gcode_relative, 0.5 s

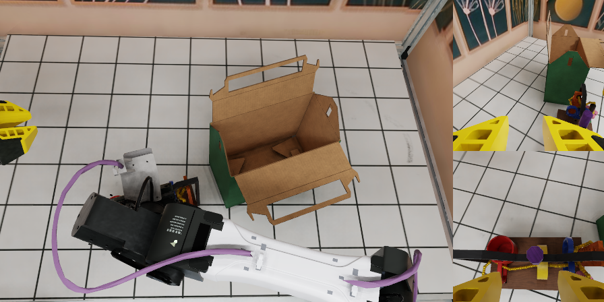R 222 101 232, 64 25 -72, 30 -95 -6, 40. L 307 270 328, 48 -85 -24, -87 -49 0, 26. Camera 1 -4 859, 44 -5 -90, -3 -100 5

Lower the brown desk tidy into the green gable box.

T1 G91 G1 X-0.3 Y-0.2 Z0.8 A0.0 B0.2 C0.4 S40.1
T2 G91 G1 X-0.6 Y0.1 Z0.7 A-0.1 B-0.6 C-0.2 S25.4
